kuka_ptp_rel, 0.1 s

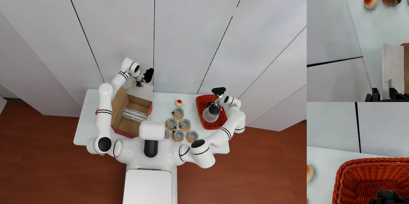R joints 44 63 -154 -44 125 39 -32, 475 -437 114, 42 9 -90, 21 -98 0, 20. L joints -92 -84 142 32 -94 -76 75, 526 110 266, 28 -8 -96, -92 25 -29, 26. Camera -180 -20 1355, 46 3 -89, 7 -100 1

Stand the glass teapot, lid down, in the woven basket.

R: PTP_REL {A1 0.34, A2 0.48, A3 -0.02, A4 1.08, A5 0.05, A6 0.85, A7 -0.23}
R: GRIP(33.5)
L: PTP_REL {A1 -0.25, A2 -0.21, A3 0.19, A4 -0.40, A5 0.09, A6 -0.09, A7 -0.02}
L: GRIP(3.8)
